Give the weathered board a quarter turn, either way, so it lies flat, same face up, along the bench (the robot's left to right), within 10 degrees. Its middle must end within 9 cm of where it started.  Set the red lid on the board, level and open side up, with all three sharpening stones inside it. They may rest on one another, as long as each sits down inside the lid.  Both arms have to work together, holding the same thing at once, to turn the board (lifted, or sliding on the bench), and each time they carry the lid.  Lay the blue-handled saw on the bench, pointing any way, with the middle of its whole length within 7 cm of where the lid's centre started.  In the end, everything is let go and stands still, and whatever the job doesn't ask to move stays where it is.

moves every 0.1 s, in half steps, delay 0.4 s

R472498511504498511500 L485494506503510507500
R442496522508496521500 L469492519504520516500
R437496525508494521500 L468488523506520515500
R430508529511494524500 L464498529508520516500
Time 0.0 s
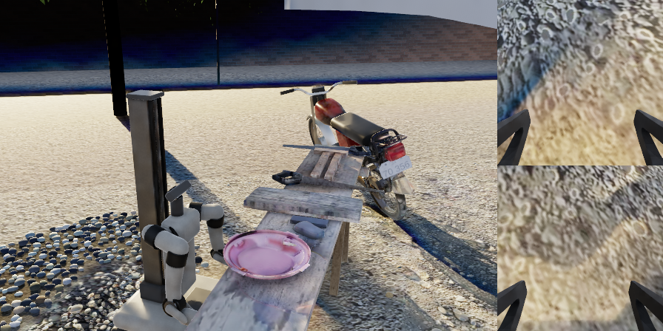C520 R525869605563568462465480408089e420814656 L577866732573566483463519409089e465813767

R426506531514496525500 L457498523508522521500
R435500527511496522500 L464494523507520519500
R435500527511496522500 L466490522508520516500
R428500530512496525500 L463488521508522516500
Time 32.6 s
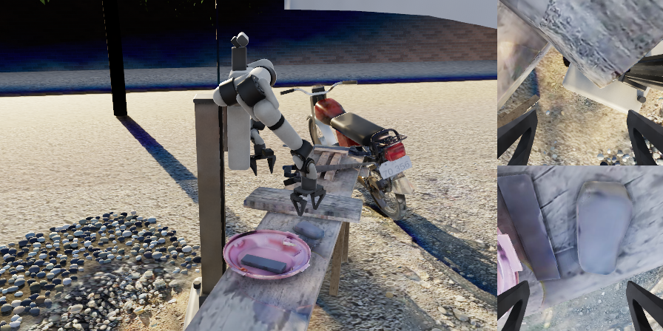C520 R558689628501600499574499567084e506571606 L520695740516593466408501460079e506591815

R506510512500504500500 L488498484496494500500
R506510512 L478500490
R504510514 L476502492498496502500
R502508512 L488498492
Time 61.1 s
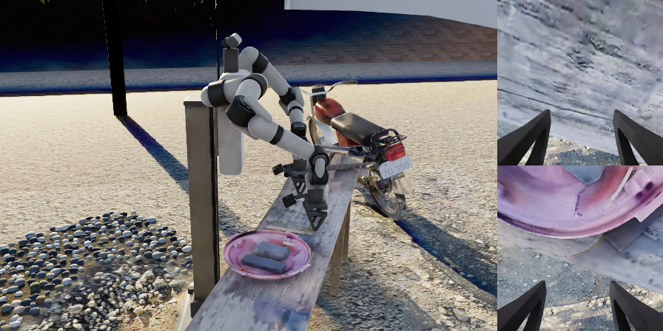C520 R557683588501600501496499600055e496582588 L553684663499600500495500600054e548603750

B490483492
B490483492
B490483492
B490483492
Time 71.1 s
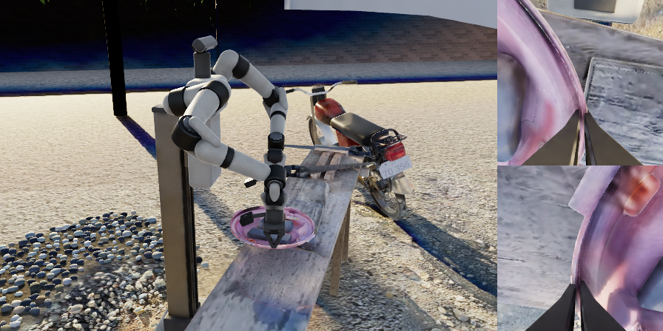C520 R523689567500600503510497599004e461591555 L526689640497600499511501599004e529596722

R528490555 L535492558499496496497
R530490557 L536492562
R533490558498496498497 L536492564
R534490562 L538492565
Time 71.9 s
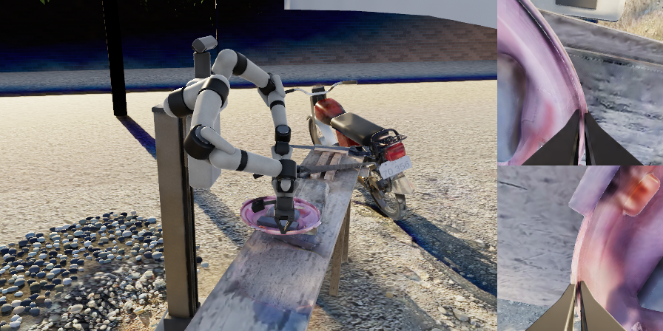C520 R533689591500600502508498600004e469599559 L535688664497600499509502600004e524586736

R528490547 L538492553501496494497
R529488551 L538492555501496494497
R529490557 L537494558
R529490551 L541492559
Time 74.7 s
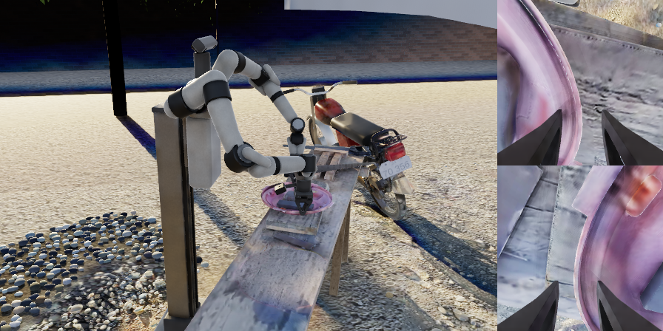C520 R555695640500600501504499600033e495619585 L555695715498600499505501600033e514578748

R495434468498520498500 L502442508500496498500
R489474449498532498500 L501446524502490500500
R475504438496536503500e461472451 L492470539502484502500
R471512441496536503500e462472457 L494486540500482502500
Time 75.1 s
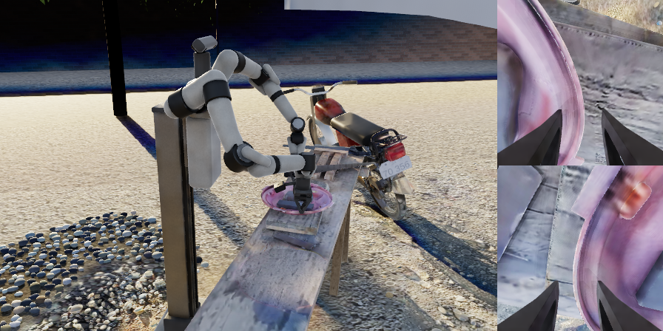C520 R553688641499600502505498600033e494617582 L556691713499600498505502600033e513576749

R477506448498534500500 L491496543500482502500
R481500451500536500500 L495498542500480500500
R477506450500536502500 L495500546500478500500
R474510454500532502500 L495500546500480502500
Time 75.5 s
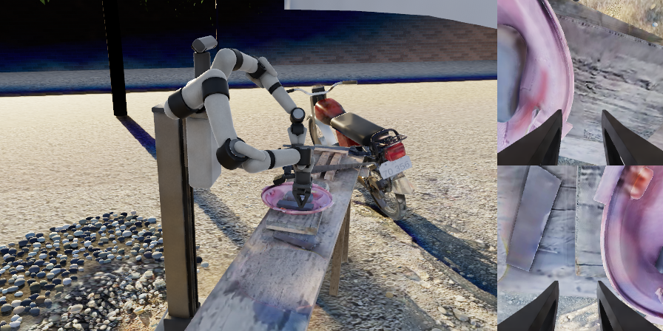C520 R550686631500600500528500596033e488611573 L556684719500600498496502600033e510570751

R484506471500522502500 L494502530500488502500
R490512484502514502539 L496502519500492500500
R494518491502510500539 L497500513498492500500
R494522491500508500525 L495500513498492500500
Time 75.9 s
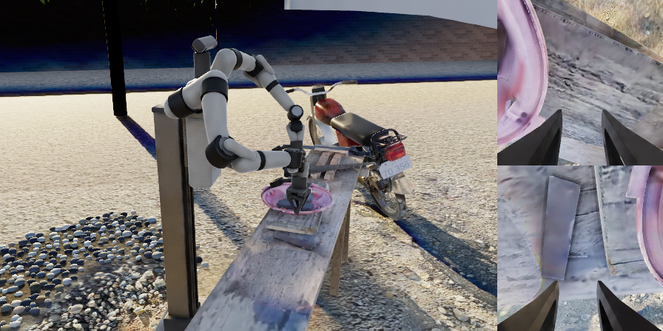C520 R547686621501600499550500587033e482608568 L556684727500600499484501599033e507569753

R496520491500506500506 L495502513498492500500
R496516493500506500500 L496502511498494500500
R496516491500506500500 L496500511498494502500
R496516491500506500500 L498500511500494500500
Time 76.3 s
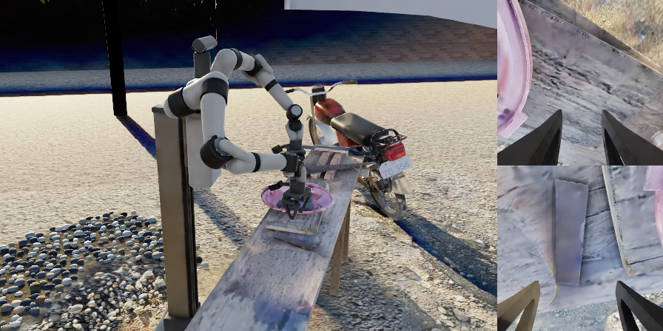C520 R546688619500600500556500583068e479608566 L556684730500600500480501598033e506568753

R498516490498506500500 L496500511
R498512492 L496500509500496500500
R499506496 L495500505
L496502501
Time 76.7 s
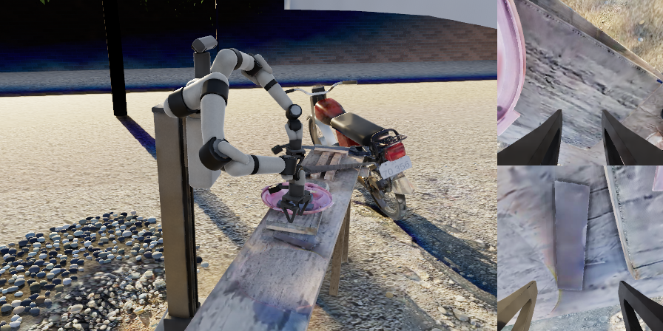C520 R545691618500600501558499581070e478609566 L556684732500600499476501597033e505568754

L496502501
L496502501
hold
hold
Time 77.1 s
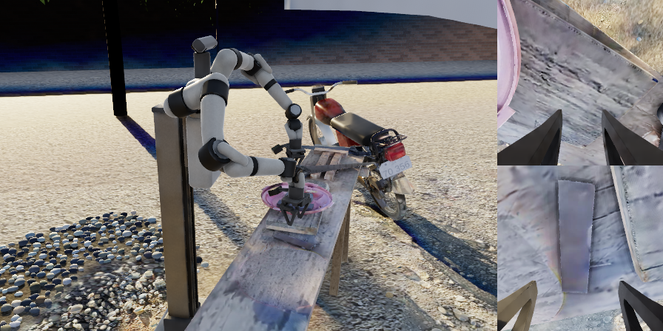C520 R545693617500600500559500581070e477610566 L556684733501600500475501597033e505568754

hold
R499526494
R496550493
R491542496
R495530507
R499530506
R499532504
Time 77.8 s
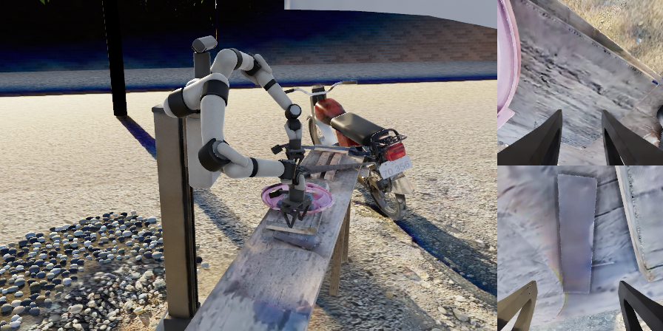C520 R545698614500600499561501579070e477611567 L556684733500600499475501597033e505568754

R497528505
R499522506
R501520506
R501518506
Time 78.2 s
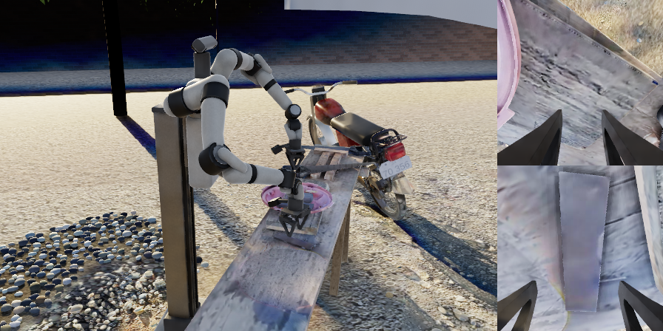C520 R544705614500600499561501580070e477615569 L556684733500600499475501597033e505568754

R501512506
R501508506
R501510506
R501512504
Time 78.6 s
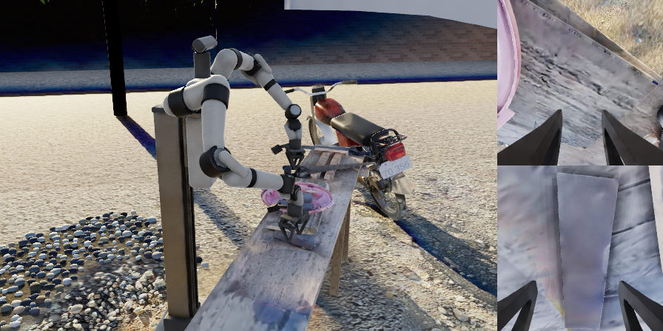C520 R544709614500600499561501580070e477617571 L556684733500600499475501597033e505568754

R501512506
R501506506
R499502506
R499502506502500500460
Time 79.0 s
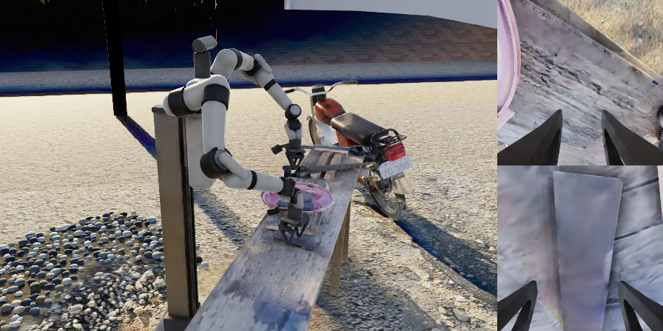C520 R544712614500600499560501580070e478619572 L556684733500600499475501597033e505568754

R499502506502500500460
R498500502500498502468
R498500500500498502484
R498500500500500502484
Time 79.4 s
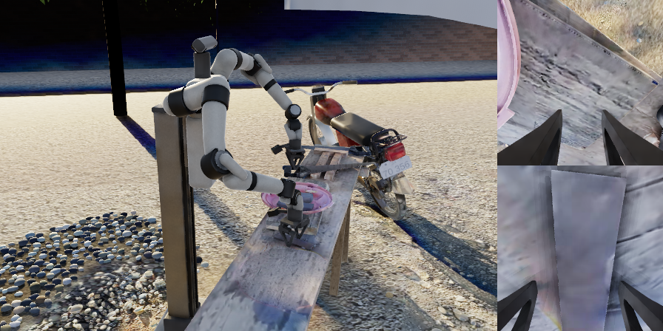C520 R544713615501600500560500580057e478620572 L556684733500600499475501597033e505568754

R498500500500500500484
hold
R498500500
R500502500
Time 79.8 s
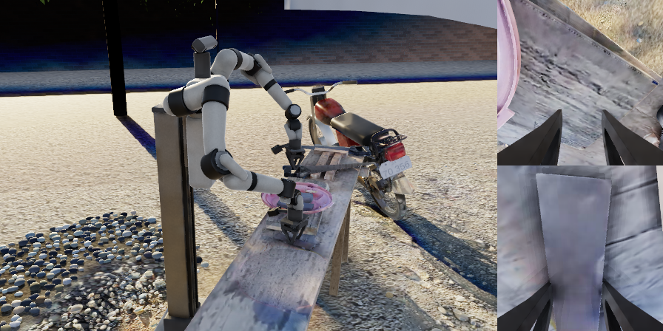C520 R544713615501600500560499580042e478619572 L556684733500600499475501597033e505568754

hold
R500500500
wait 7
R500470500 L499500515500492500500
R500440500 L498500529500482500500
R504422499 L498500539500480500500
R512418498 L498500539500482502500
R510418498 L499500535500480500500
R508422500 L499500533500480500500
R511436524500494498490 L501498535500480500500
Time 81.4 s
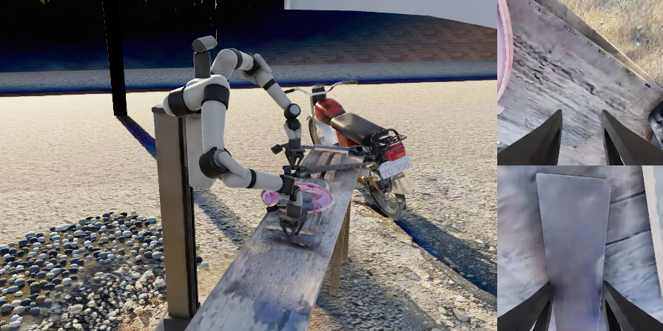C520 R543706616499600501560500580042e477616570 L555684737500600499465501594033e504568755

R512450549500492498490 L500500539502480500500
R514456558502492500490 L501500535502482500500
R515468572504488499490 L499500533500482500500
R520482574502488498490 L501498535500480500500
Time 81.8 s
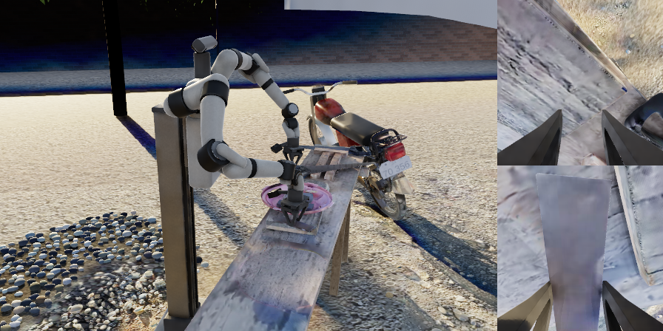C520 R544693616500600499560501580042e477611567 L554685744499600499452501588033e502567756

R517488578502488498490 L502498536502482500500
R516490574500488498490e544506534 L502500536502482500500
R520488574500488498490e549498537 L499500535500480500500
R524484573501488496490 L497500535500480502500
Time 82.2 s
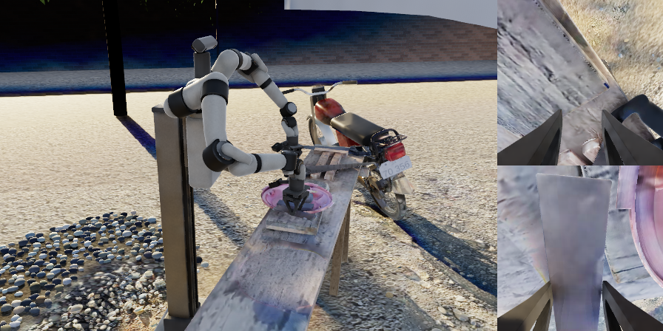C520 R546688629500600500554500584042e482612570 L554685751499600499441501580033e501567757

R522484575501488496490 L500500537502480502500
R520488575499488496490 L501500535502482500500
R518488574502488498490e546492543 L497500535502482502500
R516492576502488498490e547488547 L496500538500480502500
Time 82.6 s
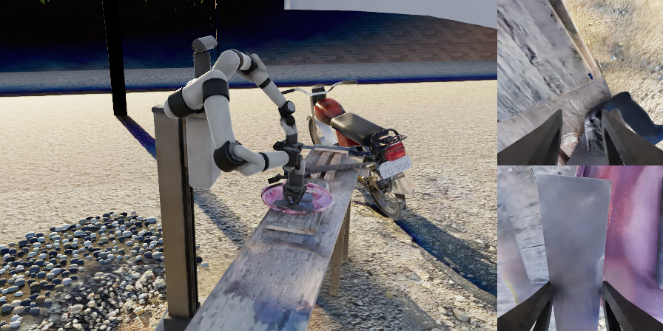C520 R547689644498600501546500589042e490615578 L554685759500600498430501571033e500568757

R522494575501490496490 L498500539502480502500
R519494572504490497490 L497500535502482502500
R513520552504492497490 L496502540500478502500
R507550533502494498490e518504539 L498500547500474502500
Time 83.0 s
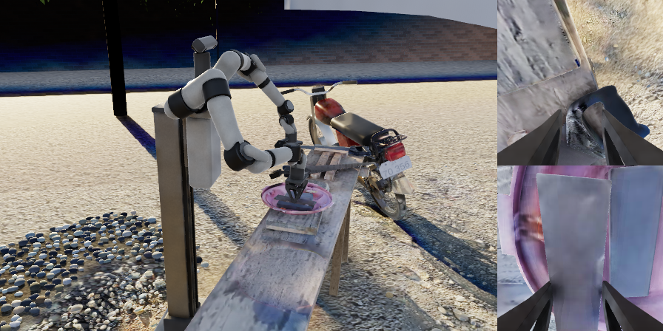C520 R549690657498600499539502592042e497617587 L554685765500600498421501561033e500568758

R502538518e513498524 L494500532502484502500
R502514510 L494502530500484502500
R510502510 L498502539500476502500
R508502507502498498514 L495504552501472504500
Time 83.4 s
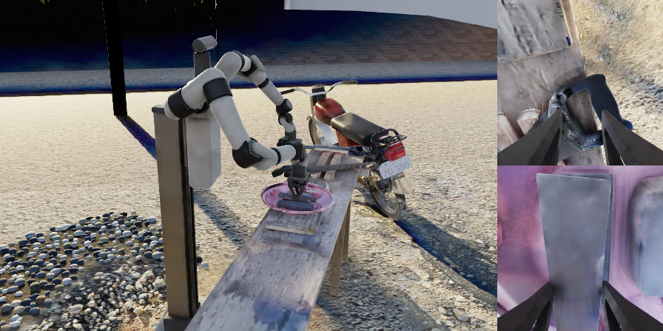C520 R553695667500600500536500593042e502618595 L554685774500600499412501547033e500569758

R505496503500498498513 L493506544498474502500
R502496502500500500511 L495530536498478502540
R503496504 L494556522498482502540
R501470504 L496548499497492505528
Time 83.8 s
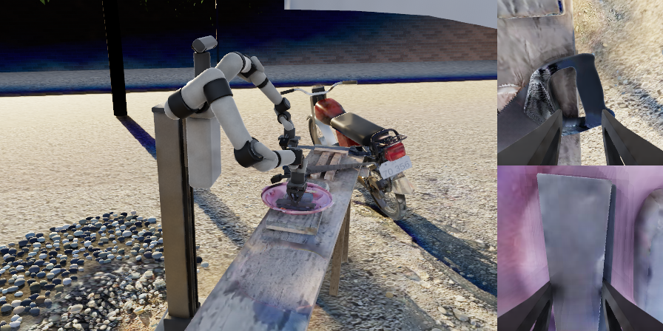C520 R552699668500600500535500594042e503619597 L553685782501600500406501534033e501571758

R501448504 L497524484496500503508
R505438503e512462481 L505502487
R509462494e514464487 L506498491
R509468492 L509496492
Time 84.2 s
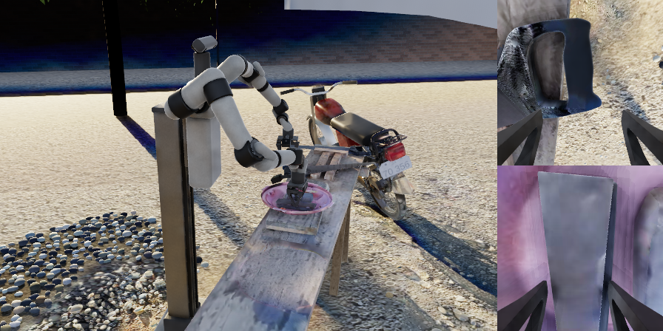C520 R551698668499600499534501594053e503618597 L551692791499600501402499518074e503577758

R498472498 L509496492
R500468500 L505498493
R504472497 L503500493
R503478495e511470492 L503500495
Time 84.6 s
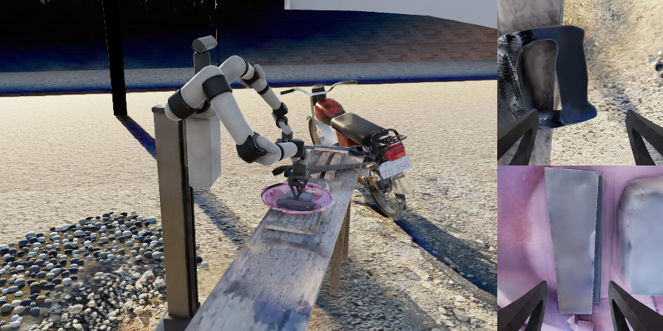C520 R553689668500600500535500594053e505614595 L551693791498600501402498518075e504579758

R502478498e511466494
R506476499
R504478499
R502482498
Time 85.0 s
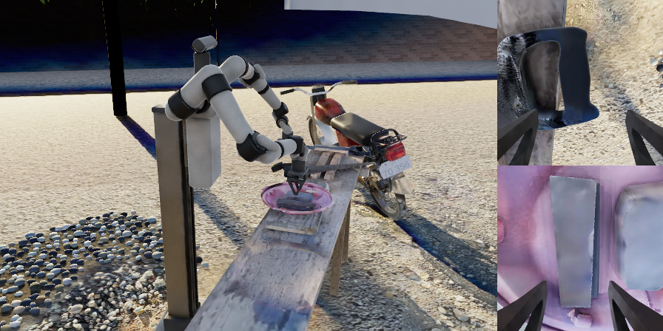C520 R552685669499600500535500594053e505612594 L552692790499600500402499518075e504579758

R502486500
R502492498e505482497
R500492498e505484497
R502490502
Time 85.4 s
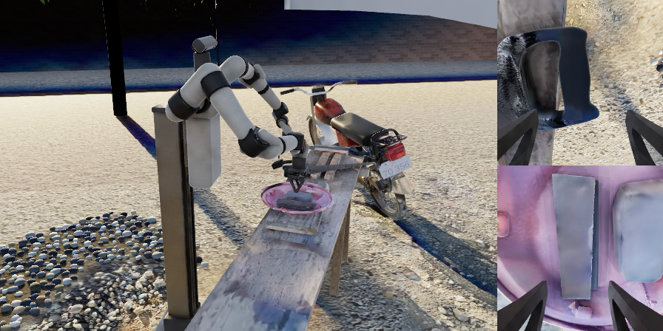C520 R553682669500600500535500594053e507608594 L552692790499600500402499518075e504579758

R502492502
R502496498
hold
hold
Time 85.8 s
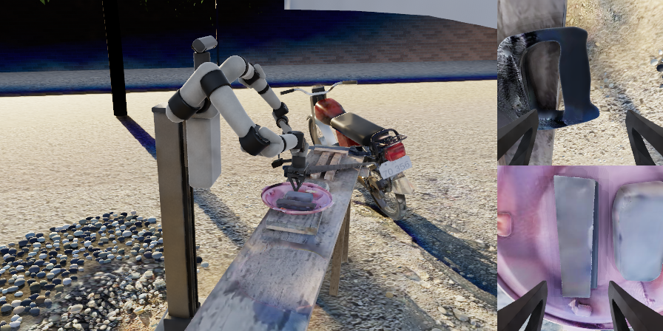C520 R552682669500600500534500594053e507607593 L552692790499600500402499518075e504579758

hold
hold
hold
R482498475 L504526497500496500500
R465494452 L507552496500490500500
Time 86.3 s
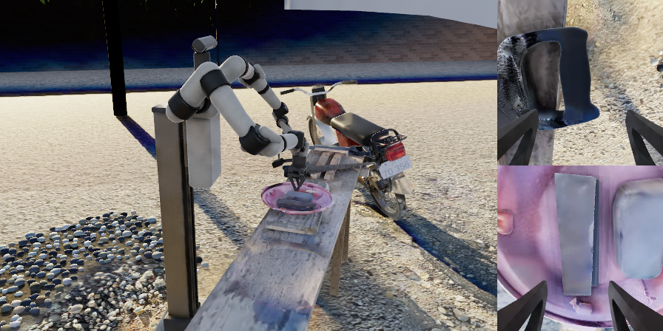C520 R553681668500600500535500594053e506606591 L552692790499600500402499518075e504580757

R457496433 L503572493498486502500
R476500454 L491556494499490504500
R475498458 L489540498501494504500
R463494453 L495532505
R456496436e463458449 L498534509
R476500454e477470468 L488530502
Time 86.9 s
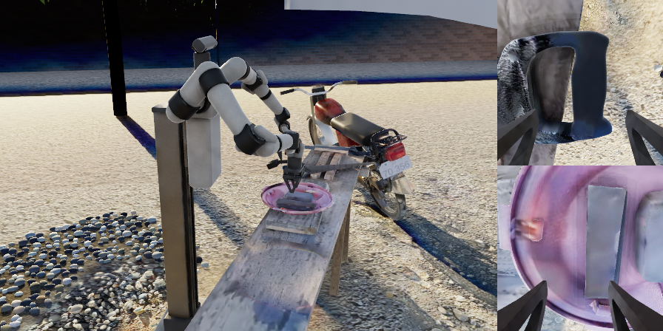C520 R546680658500600500535500594053e502602584 L554702788499600498401500513075e507587755

R479494457 L485532497
R466492454 L492528500
R460492435 L490532502
R472500453 L489526498
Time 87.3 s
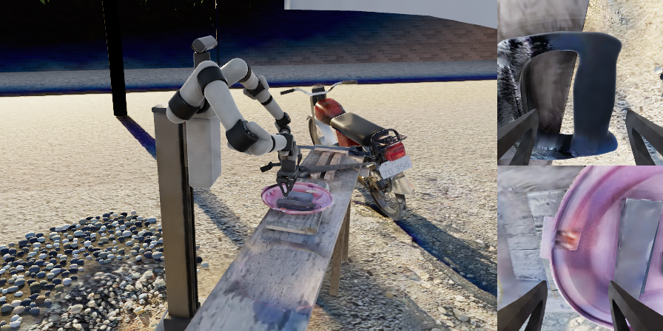C520 R539680648499600499535501594053e496597576 L555706789500600500401500511075e509592754

R474498456 L491514498498500500460
R465494452 L494506501500500500460
R456494436 L493502506502498502460
R474498454 L495502505502498500460
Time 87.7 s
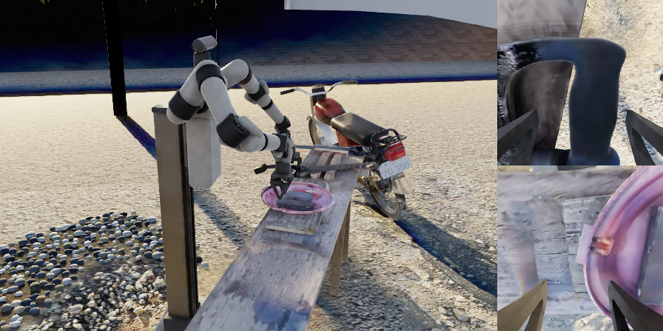C520 R532679639499600500537501593053e489591569 L555711789499600500401499511075e510597752

R475496458 L497502507502498500463
R465494452 L498502502500500500463
R454494436 L497500503500500500463
R474496454 L497500503
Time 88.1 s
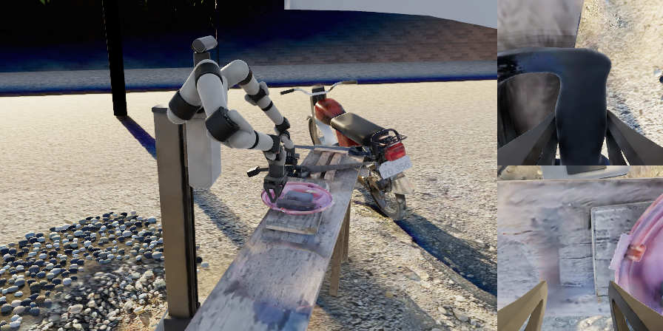C520 R526678630499600500537501593053e481585564 L555711789499600499401499511038e510598752

R471496461500500498500
R460494457
R446496440498502500500
R471496457
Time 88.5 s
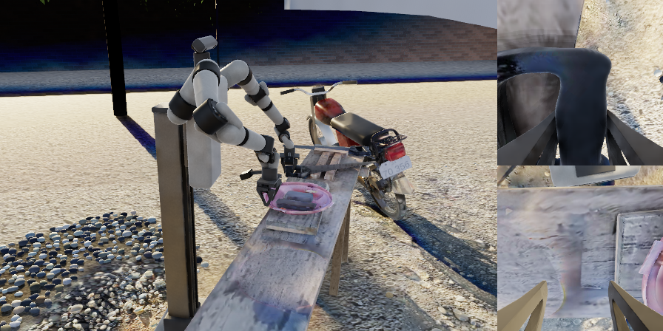C520 R520677620500600499537501593053e473578561 L555711789499600499401499511038e510598752

R470496463500504500500 L494472491500502502490
R459494460500504500500 L492446479
R443496445498506502500 L497424476502506498490
R465496462 L514436491501502494490
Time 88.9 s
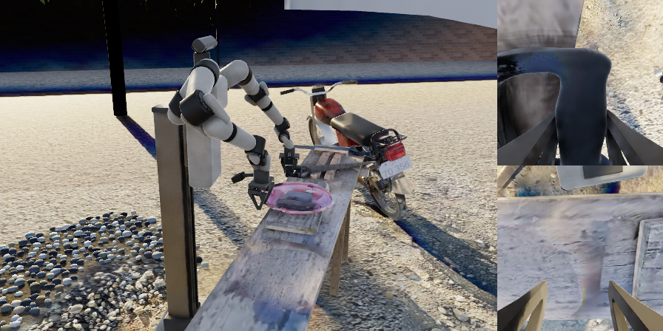C520 R512676612500600499539500592053e464572559 L555711789500600499401500511038e509595753

R466496464500506500500 L520436488502504491490
R453496463500508500500 L506436472503506495490
R438496448498510500500 L501430455499510496490
R462496467 L511448475499506494490
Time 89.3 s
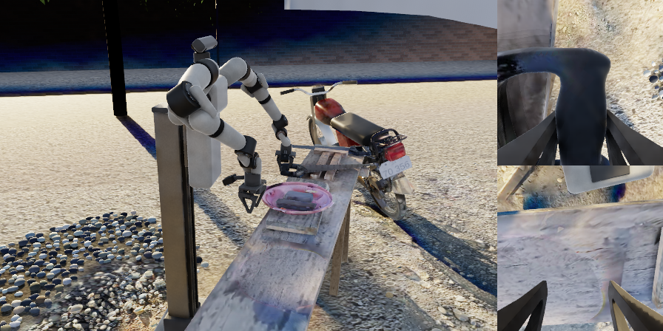C520 R504675603500600500543500590053e455565560 L549704783496600498401496514038e506585756

R463496469498506500500 L511460473503508493490
R452496467500510500500 L492470455503512497490
R437496452500514502500 L487472429500516498490
R460496468498508502500 L503478456499510496490
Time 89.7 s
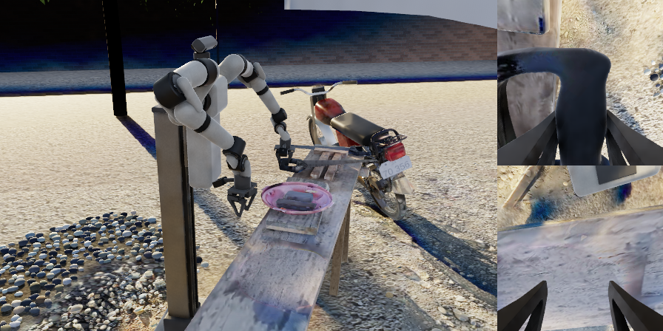C520 R495675596501600500549500587053e446559562 L548695775497600498402497520038e501574758

R461496469498508500500 L509476463501510494490
R449498462500510500500 L498478453503514493490
R437498452498514502500 L491480428499516496490
R460498466498508502500 L499486449499512496490
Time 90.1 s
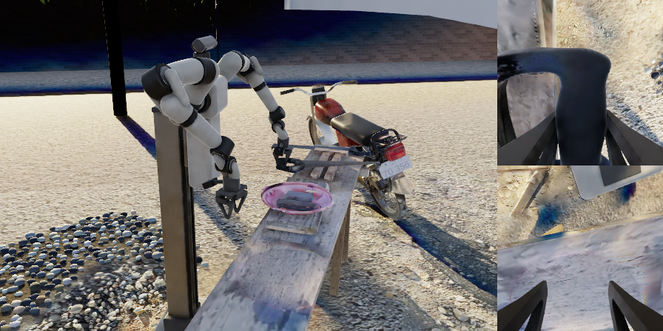C520 R486673590501600500555499583053e438554565 L543692765495600498404496528038e498569758

R459498470500508500500 L503482458501510496490
R449496462500510500500 L500480453503512495490
R432498451498514502500e455484530 L489484429499518496490
R456498468498508502500e468494521 L497488447500514498490
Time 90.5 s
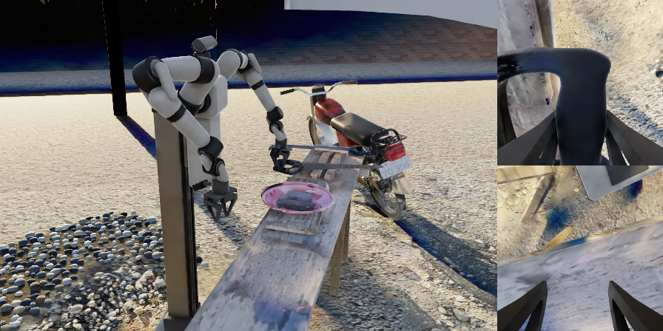C520 R477673583501600500562500579053e432550569 L539691754495600498407496537038e496565758

R491496486 L498486453502512498490
R511494496 L499484445501514496490
L489484421497518497490
R499500504 L495488446500512498490
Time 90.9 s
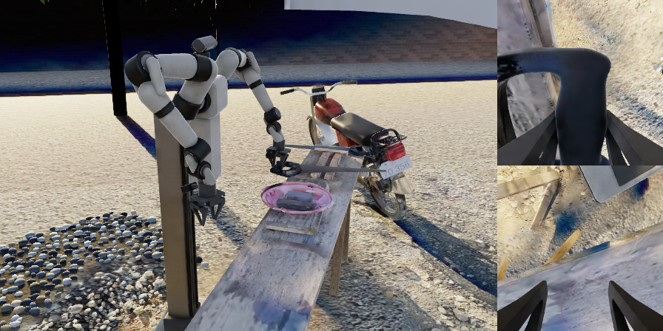C520 R465674576499600501569500573053e426548573 L536690744496600499411497545038e495564758

L499488449500512498490
L497486439501516496490
L489486419499520496490e502506502
L495488440498514498490e503506503
